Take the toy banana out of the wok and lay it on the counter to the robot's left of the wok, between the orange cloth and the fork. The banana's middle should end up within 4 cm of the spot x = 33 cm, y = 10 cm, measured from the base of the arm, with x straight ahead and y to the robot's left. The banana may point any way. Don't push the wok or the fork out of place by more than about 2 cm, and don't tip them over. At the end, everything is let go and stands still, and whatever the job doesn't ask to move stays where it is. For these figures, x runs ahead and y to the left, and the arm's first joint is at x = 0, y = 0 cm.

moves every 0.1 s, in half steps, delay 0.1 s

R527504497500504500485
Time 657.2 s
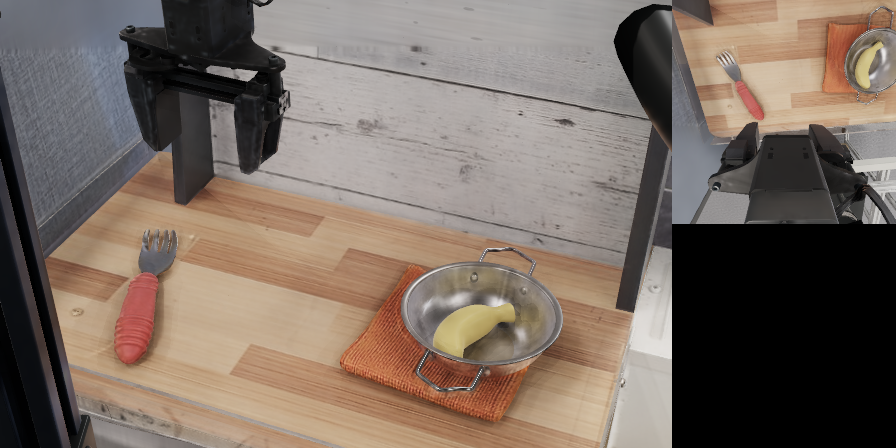C535 R481573373503600501411502546051

R555510496500510500485
R589516494498518502492
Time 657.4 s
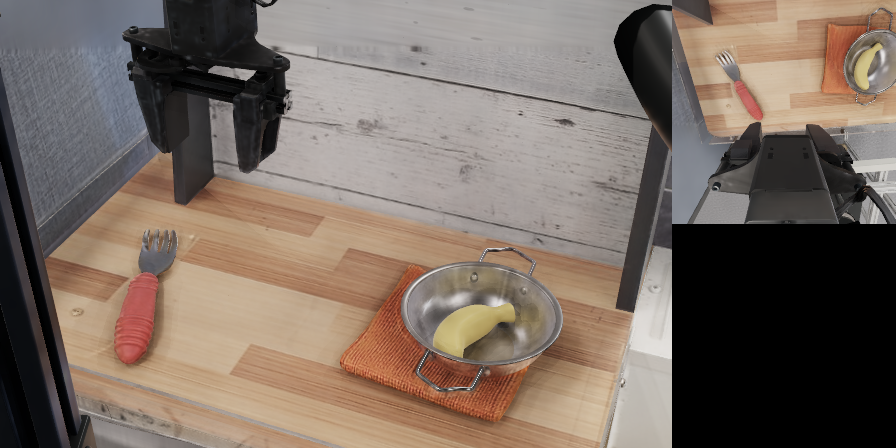C535 R483573372503600501411502545041

R616522493498524502500
R624528492500528502500
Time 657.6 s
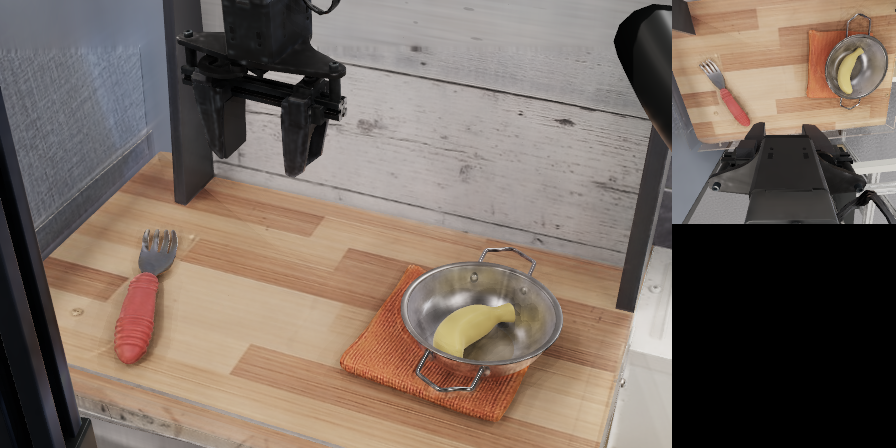C535 R492574371503600501413502549037

R620534491500528504500
R603544494500526504500
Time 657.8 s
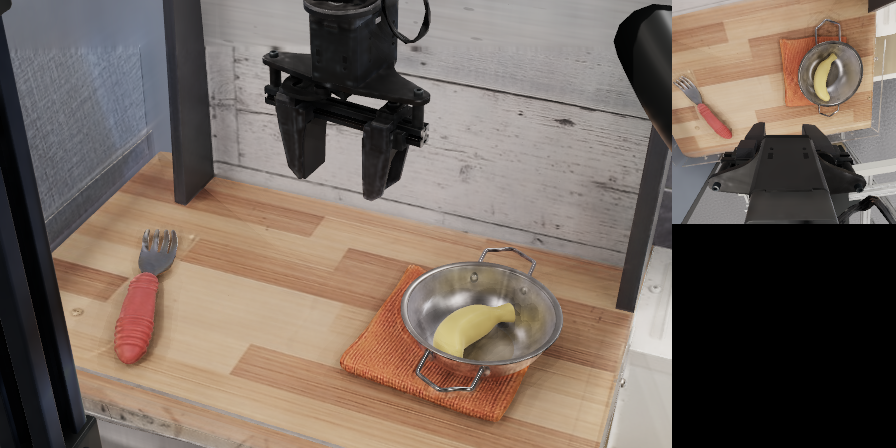C535 R502577370502600500417502555037

R589554494500526504500
R555564494498520504500
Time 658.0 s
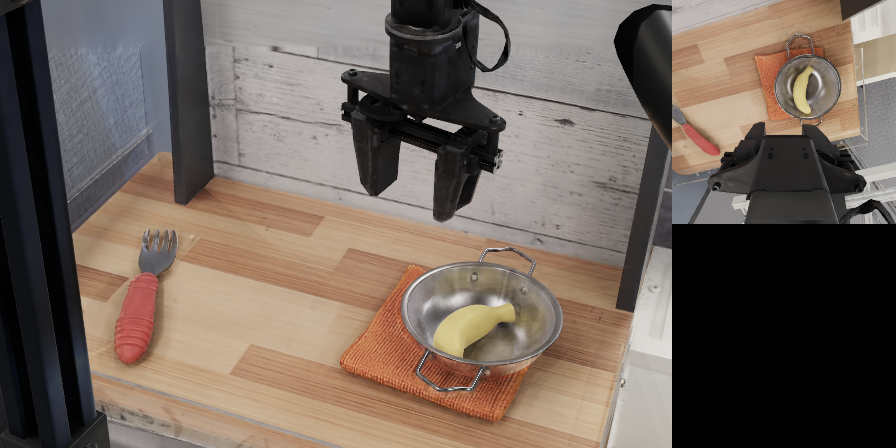C535 R512580370501600500421501562037

R532564498498516502500
R514554498498510502500
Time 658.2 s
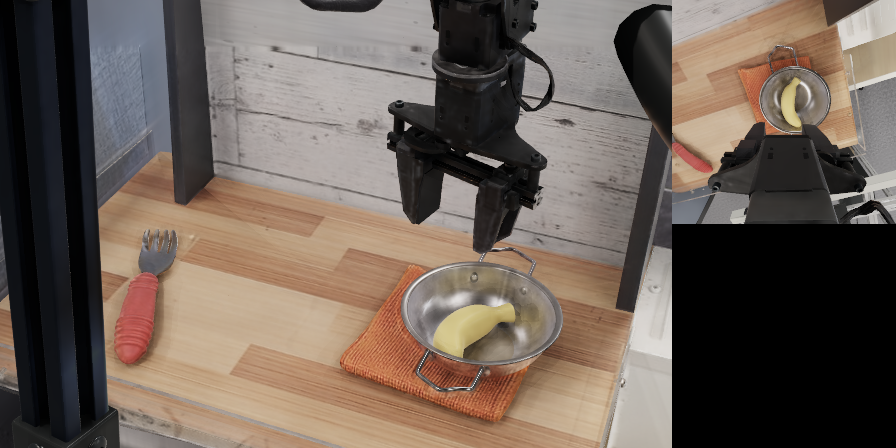C535 R517585370502600502425500566037

R505546494498506504500
R502530496498504504500
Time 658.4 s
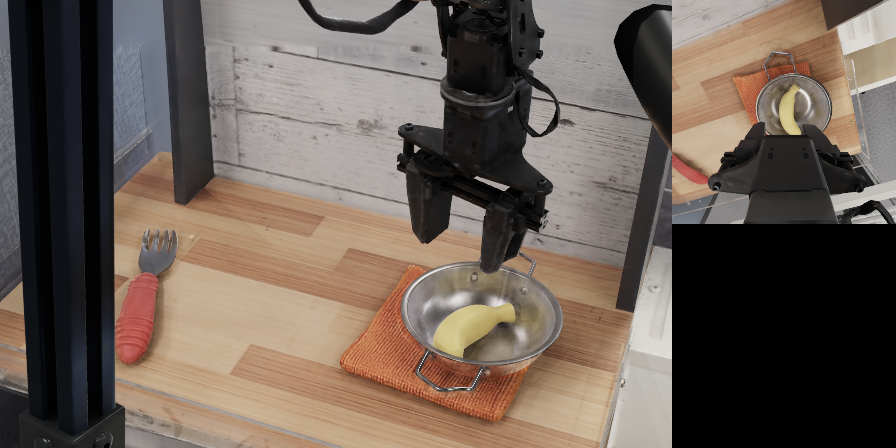C535 R518589371502600502425500567037

R502516496
R502512496
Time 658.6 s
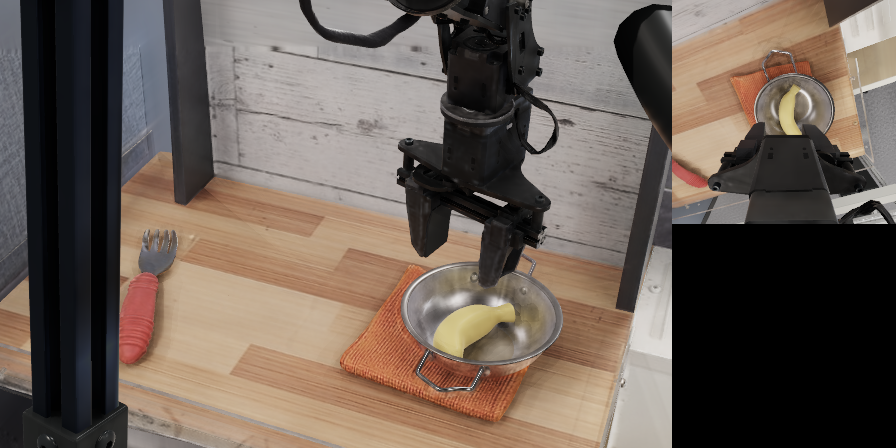C535 R518591371501600501426500567037

R504510496
R502508498
R504510498
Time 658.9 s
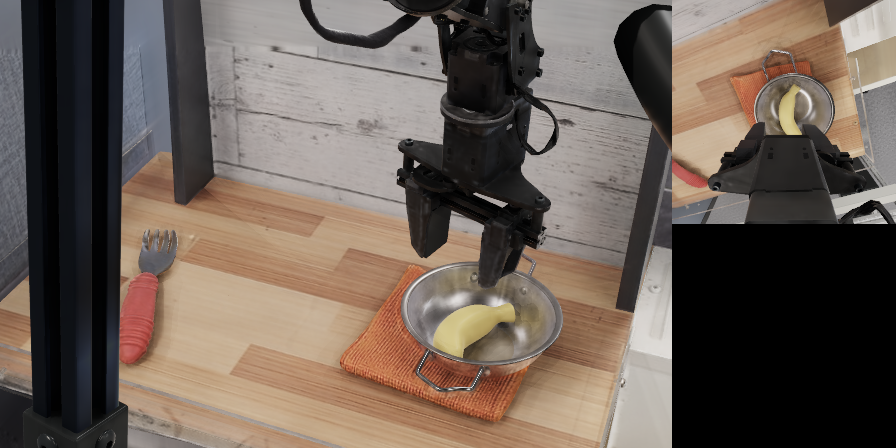C535 R518591370501600501426500567037

R502508498
R502504498
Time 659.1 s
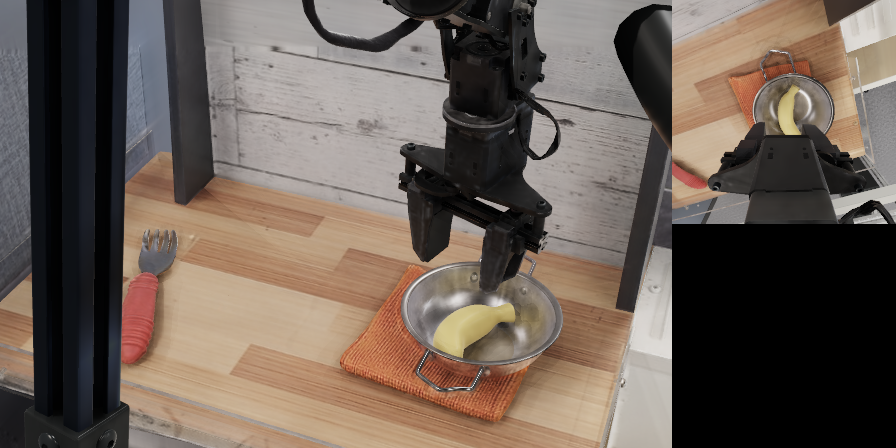C535 R518592370500600501426500567037

hold
hold
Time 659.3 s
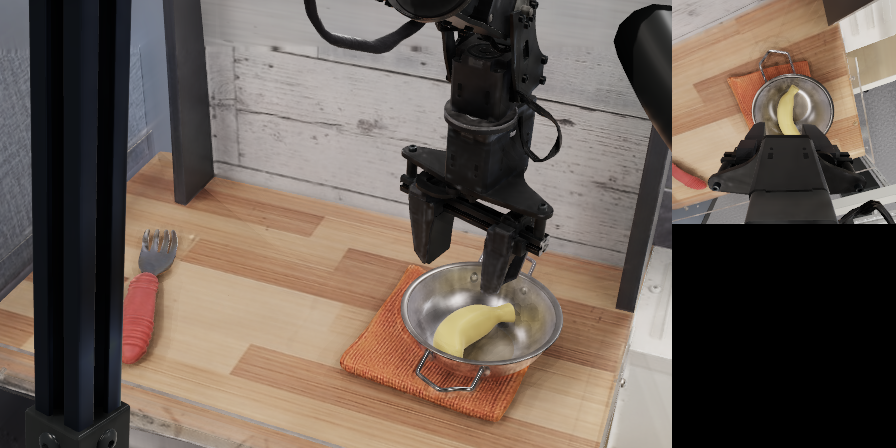C535 R518592370500600501426500568037

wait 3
R502522500
R504542500
R502554496
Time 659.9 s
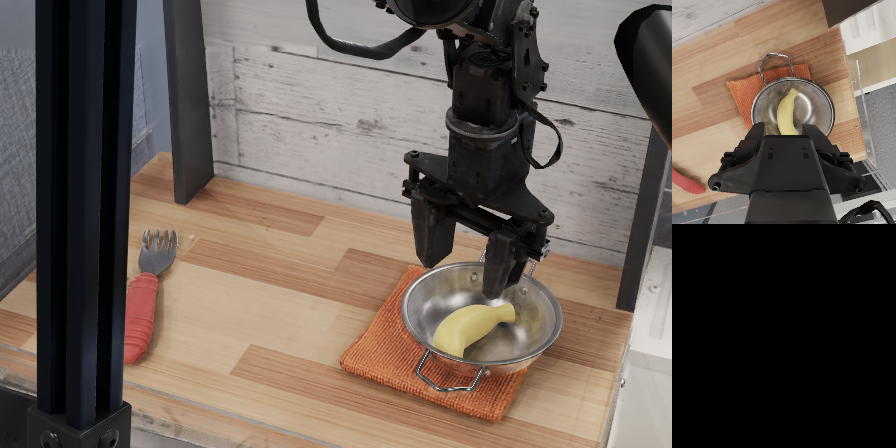C535 R519594371501600502427500568037

R500554496
R500540498
